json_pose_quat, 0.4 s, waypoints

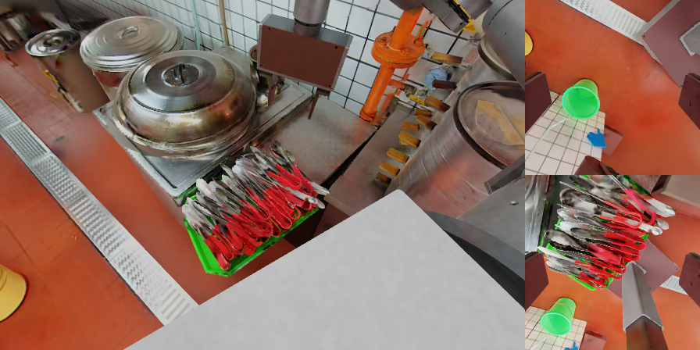R 400 -299 406, 4 5 -100, -78 -62 -7, 84. L 425 421 406, -1 0 -100, -68 -73 0, 84. Base. Head -30 56. Camera 53 -30 764, 50 -28 -82, -49 -87 0
{"right": {"position": [0.400, -0.299, 0.406], "rotation": [0.033, -0.900, 0.435, -0.009], "gripper": 0.084}, "left": {"position": [0.425, 0.421, 0.406], "rotation": [0.001, 0.931, -0.365, -0.003], "gripper": 0.084}, "base": [0.000, 0.000, 0.000], "head": [-0.522, 0.976]}

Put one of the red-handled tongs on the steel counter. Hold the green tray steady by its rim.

{"right": {"position": [0.408, -0.265, 0.362], "rotation": [0.041, -0.970, 0.236, -0.029]}}
